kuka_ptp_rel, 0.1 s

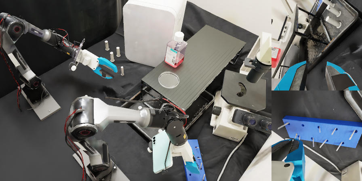R joints -36 82 -54 -20 47 -23, 233 -541 90, 16 -41 -90, 74 65 -17, 2. L joints 9 91 -32 91 -65 161, 314 18 135, 33 -88 -35, -53 13 -84, 30. Camera -108 -562 904, 44 44 -79, 71 -71 0

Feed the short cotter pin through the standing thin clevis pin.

R: PTP_REL {A1 -0.04, A2 0.03, A3 -0.07, A4 0.02, A5 0.03, A6 -0.03}
R: GRIP(0.0)
L: GRIP(30.6)
